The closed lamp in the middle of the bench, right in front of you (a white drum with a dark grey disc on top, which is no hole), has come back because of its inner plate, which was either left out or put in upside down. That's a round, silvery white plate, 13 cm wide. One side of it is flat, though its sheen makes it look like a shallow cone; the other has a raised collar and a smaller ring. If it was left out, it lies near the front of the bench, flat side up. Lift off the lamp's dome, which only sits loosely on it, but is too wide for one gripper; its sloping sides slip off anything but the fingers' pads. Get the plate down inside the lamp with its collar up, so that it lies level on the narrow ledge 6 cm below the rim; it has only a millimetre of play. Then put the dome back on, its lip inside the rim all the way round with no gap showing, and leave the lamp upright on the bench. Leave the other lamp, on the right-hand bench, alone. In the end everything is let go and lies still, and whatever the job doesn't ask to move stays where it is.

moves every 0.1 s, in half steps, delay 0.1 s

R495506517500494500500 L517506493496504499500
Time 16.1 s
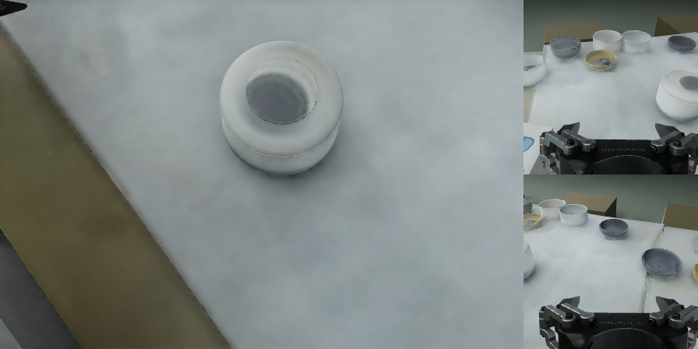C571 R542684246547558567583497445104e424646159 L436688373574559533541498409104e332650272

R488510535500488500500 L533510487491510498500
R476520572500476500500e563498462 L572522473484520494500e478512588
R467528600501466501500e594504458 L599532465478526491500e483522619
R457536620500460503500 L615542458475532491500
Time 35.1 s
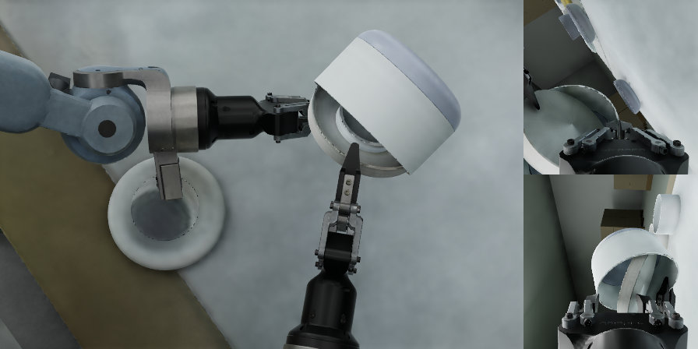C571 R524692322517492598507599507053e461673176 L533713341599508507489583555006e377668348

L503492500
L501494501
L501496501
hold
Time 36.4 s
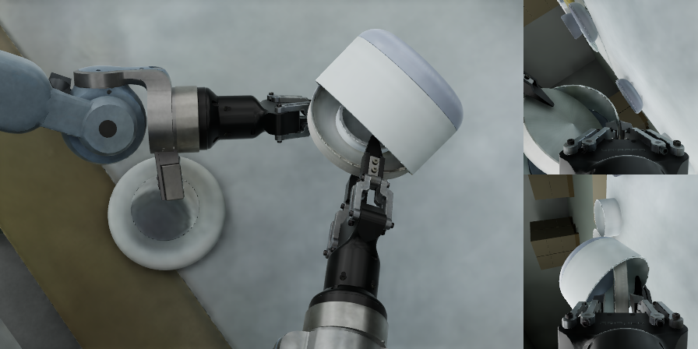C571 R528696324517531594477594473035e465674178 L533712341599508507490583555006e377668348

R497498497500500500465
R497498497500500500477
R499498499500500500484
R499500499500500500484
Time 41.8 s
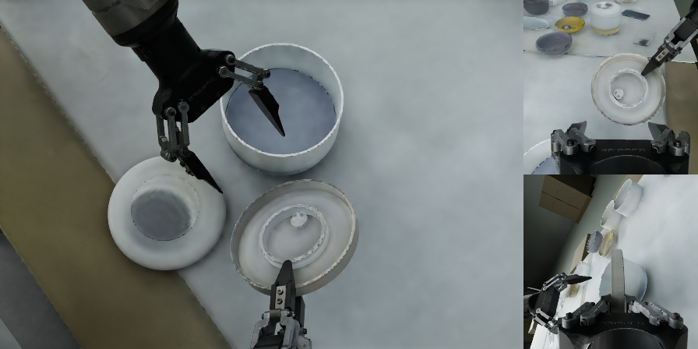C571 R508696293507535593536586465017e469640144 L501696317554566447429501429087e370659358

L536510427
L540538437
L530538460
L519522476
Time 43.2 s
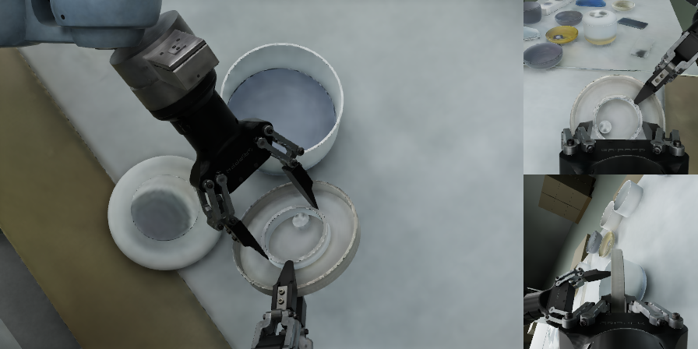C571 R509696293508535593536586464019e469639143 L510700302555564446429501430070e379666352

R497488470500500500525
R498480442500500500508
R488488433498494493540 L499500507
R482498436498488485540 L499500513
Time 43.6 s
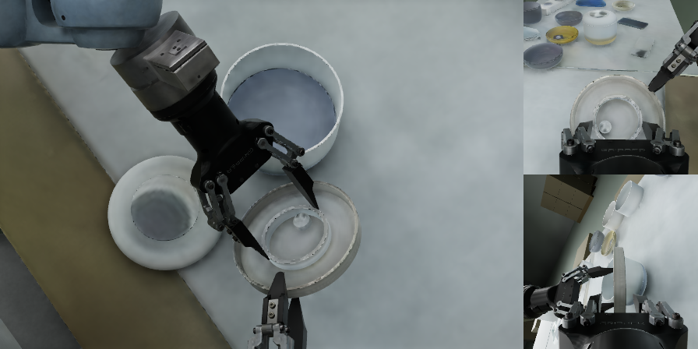C571 R507693286506534594537586466050e469632140 L510700302555564446429501430070e379666352

R471528463498478472540 L495504544503504503490
R465556491498470460531 L494506573506506505490e508464548
R462568506499466459519 L497510596509506508490e511456553
R462566509499464459509 L494512597509508508490
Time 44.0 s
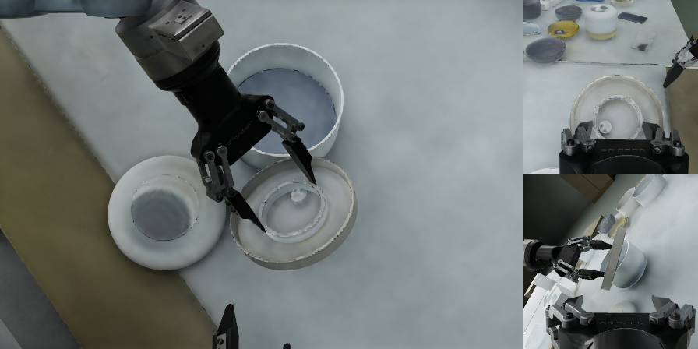C571 R500699281497534594562575475098e472627138 L509701311551566445426501432070e380662357

R465564512498464458500 L496512598509506508490
R467562519499464456500e524546524 L494514599509506508490
R469556531500464457500e520558531 L493512598509506508490
R474554541500466457500 L493512601508506509490
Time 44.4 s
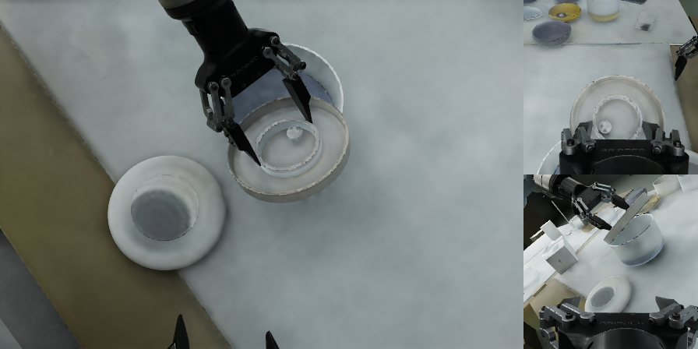C571 R491711284482539590586551495104e479635143 L508703329545572446422501437070e384655365

R476550548502464456500 L495510587506506508490
R474548550502464456500 L496510577506504505490
R474548550500464457500 L495506544
R472548550502464459500 L497504521e501474520
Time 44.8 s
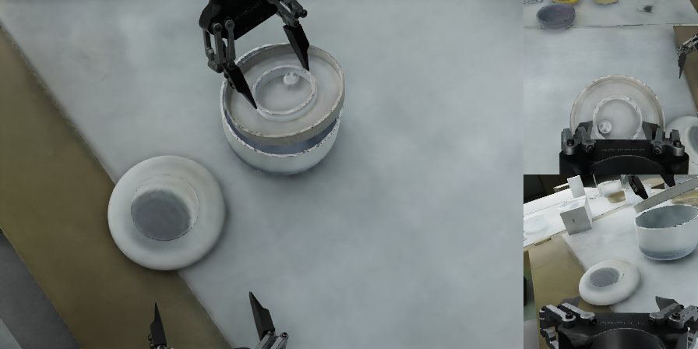C571 R484722293472546584596521521104e484646151 L507705345539576448420500440070e387650370

R481538539502474467500 L497502503e500476518
R487528529500482476500 L497502506
R497514516499490489500
R503502508
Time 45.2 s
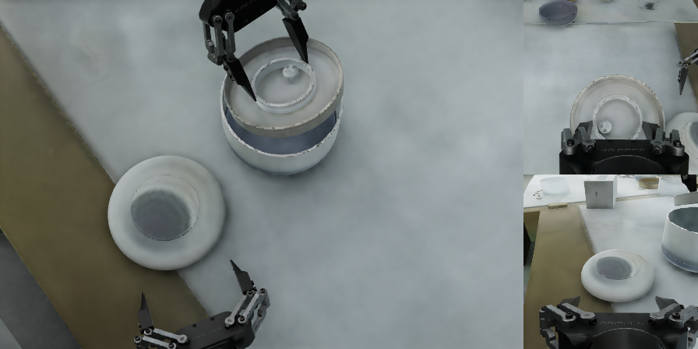C571 R479729299467553579592500538104e488653158 L507705346539576448420500440070e387647372

R506502503
R504500501
R506500503
R506500503
hold
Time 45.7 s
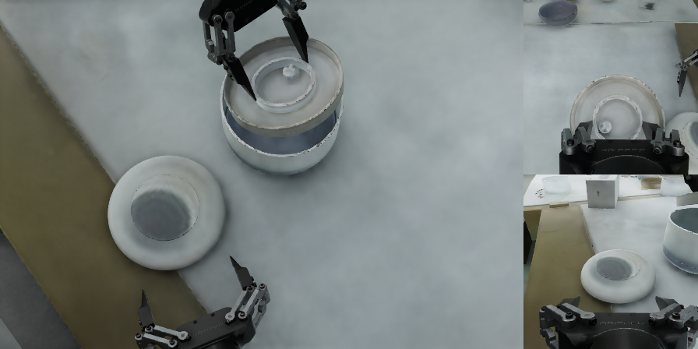C571 R479729300467553578592500539104e489654159 L507705346539576448420500440070e387647372

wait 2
L497508503
L495518506
L495534506
L496544502
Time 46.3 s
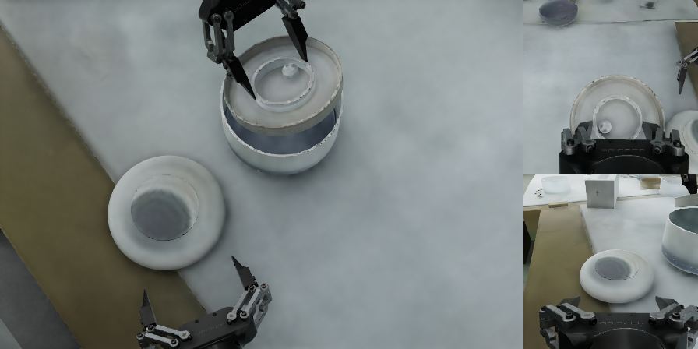C571 R480729300467553578592500539104e489654159 L506707347539576448420501440070e387647372

L499546499e504504498
L498546496e507504498
L497544500504500504490
L499542499506500505490
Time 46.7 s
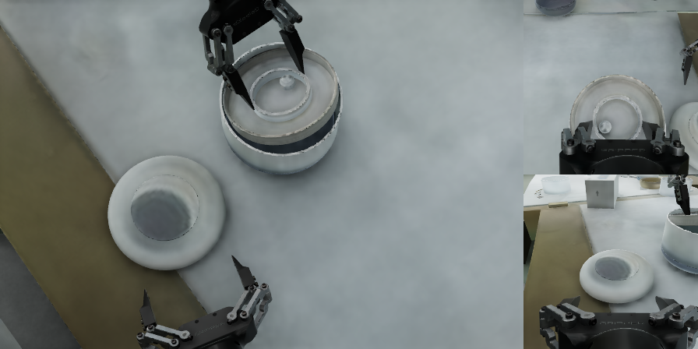C571 R480729300467553578592500539104e489654159 L506715348539576449420500440070e388648371

L500536494512500511490
L500530497519500517490
L505518494522502517490
L505516491524504516490
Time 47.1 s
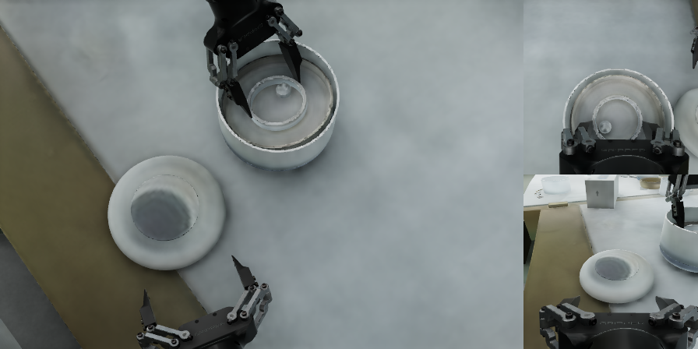C571 R480729300467553578592500539104e489654159 L505723349531585458421499439070e392649371

L504518493524502516490
L502518491521502516490
L502514491512502508490
L504512493504502504490
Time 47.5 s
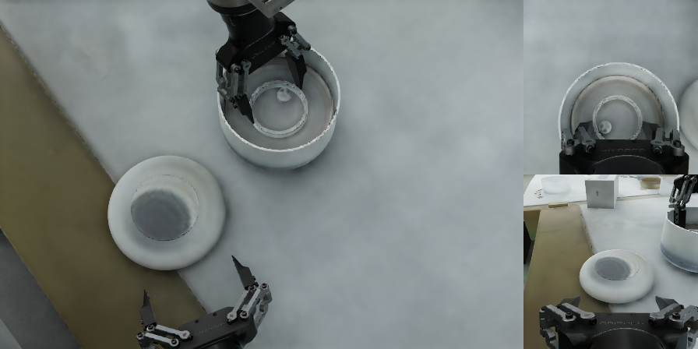C571 R480729300467553578592500539104e489654159 L506727348522593471420500440070e399647372

L500510497
L500506497
L501502499500500500514
L500500497500500500514
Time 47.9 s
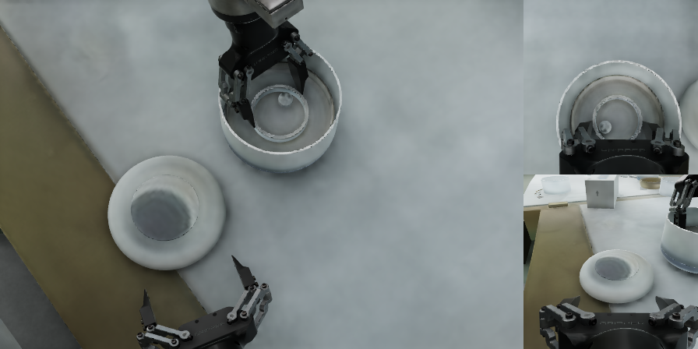C571 R480729300467553578592500539104e489654159 L506728348520594472420499440070e400647372

L500500497500500500512
L500500497500500500505
hold
hold
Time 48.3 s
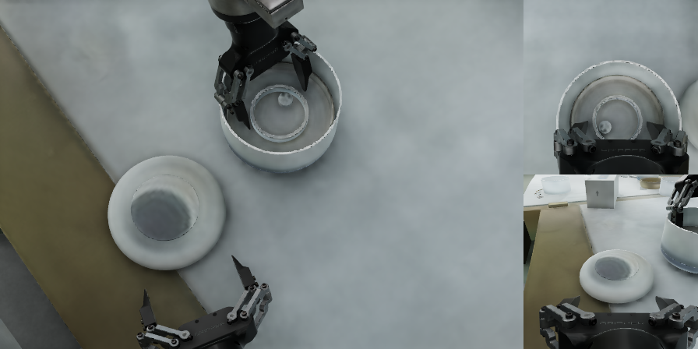C571 R480729300467553578592500539104e489654159 L506728348520594472420499440083e400647372

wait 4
L501472501499500499500
L500444503497500497500
L502398507484500485500
L500372506473500476500
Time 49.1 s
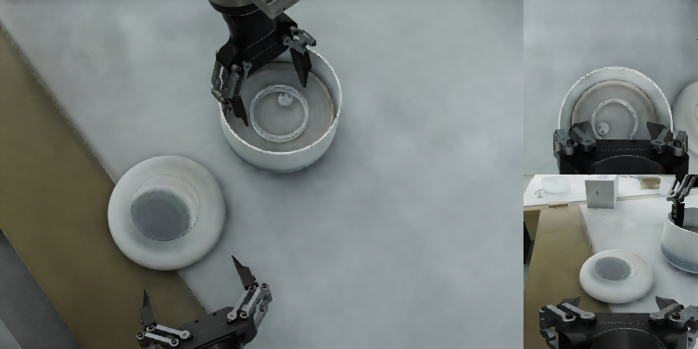C571 R480729300467553578592500539104e489654159 L506721347522592468420499440083e397646373

L468400503469486475500
L440438484465474476500
L398488467464462481520
L380510457464454484520
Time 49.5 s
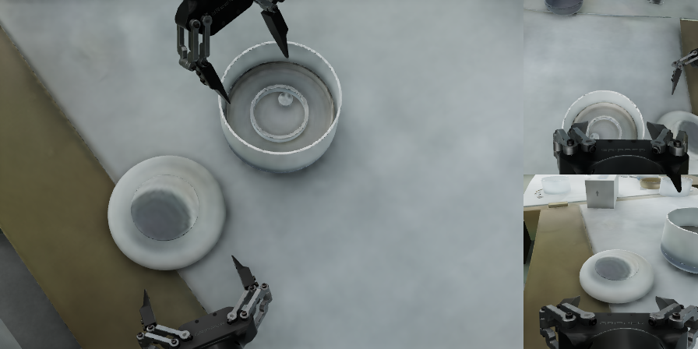C571 R480729300467553578592500539104e489654159 L499703345543577453428498430086e376642371

L364524448464454489515
L365522447465454488500
L367530448465452488500
L365540447461452489500
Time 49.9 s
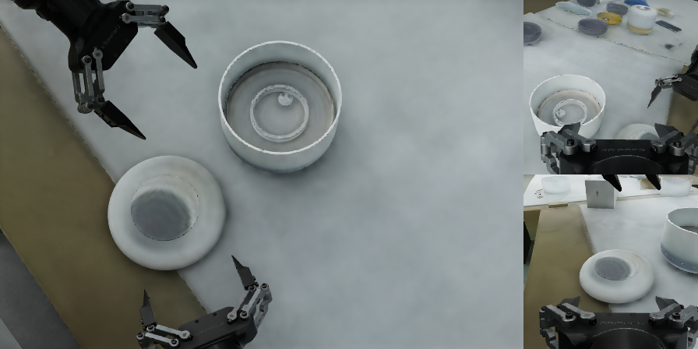C571 R480729300467553578592500539104e489654159 L475705338569557455455485412102e341630360

L373568450460452491500
L383596457461452492500
L411588471470460495500
L432574480477470496500
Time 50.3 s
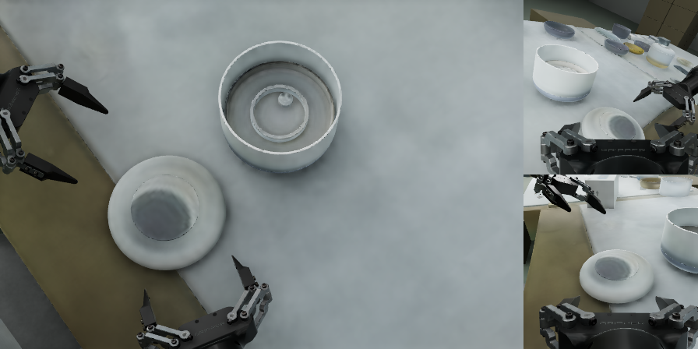C571 R480729300467553578592500539104e489654159 L454716329587539469483464408102e329618353

L468536493489486498500
L483520498496496502500
L499500504
L500500506
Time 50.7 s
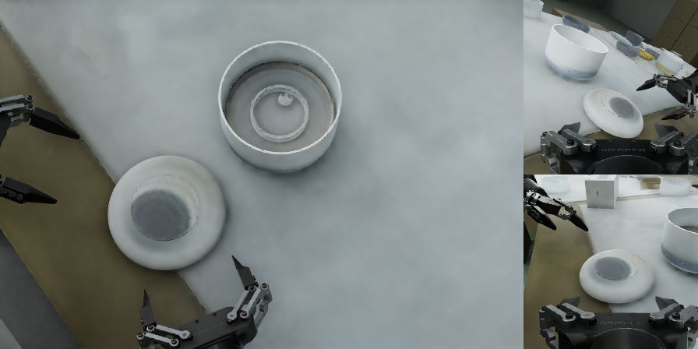C571 R480729300467553578592500539104e489654159 L448723327590535474491457410102e326623346

L500500506
L502500504
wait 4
R495512512497502497500 L532514497502500507500
R491526525494502497500 L565530491504500514500
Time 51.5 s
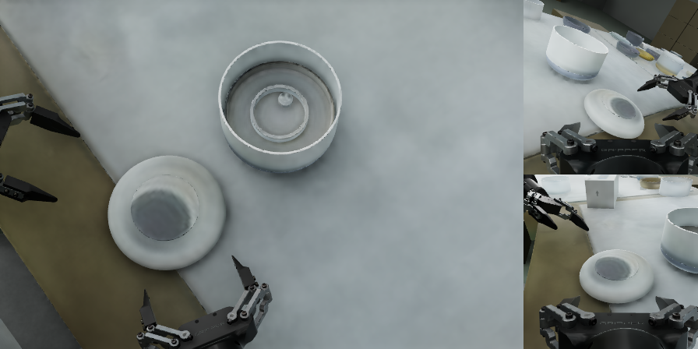C571 R480729300468553578592500538104e488655159 L448725327589537474491458410102e327625346

R482534535491500498500 L600530485505500515500
R487542539490500496500 L612534482505500518500
R490526526 L579514487505500510500
R496512510 L539498489e511532485
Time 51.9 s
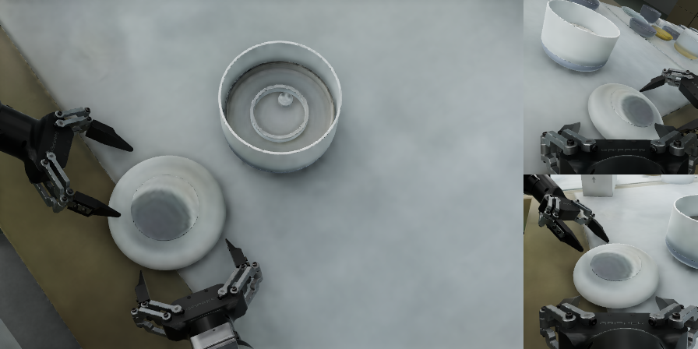C571 R477736307469558576593500537104e487661165 L465732326584549476497460408102e330637343

R495506506 L509502478e499516483
R488502513 L507500466
R487492518 L503496457
R488484516 L503492452
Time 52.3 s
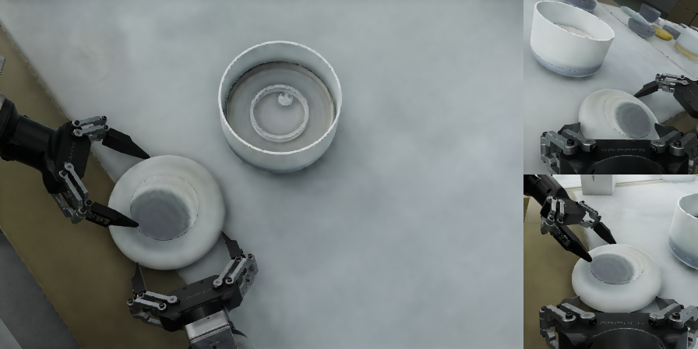C571 R476737309470559575593500537104e486663167 L468733323584550477497462407103e331641340

R487472515 L500484449
R488462516 L500476446493504499500
R490450518506498500500 L500466449491506498500
R490444518507498501500 L500458452491506498500
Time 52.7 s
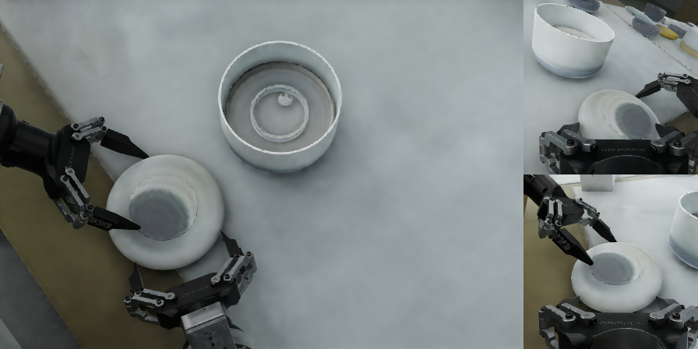C571 R476735309470561573593501537104e486663168 L469731322584551481500465406104e331641339

R488454519509498502500 L500468452491506498500
R488466519509498502500 L500480452491506498500
R487472518507498501500 L499486451490506499500
R487472518507498501500 L499486451490506499500
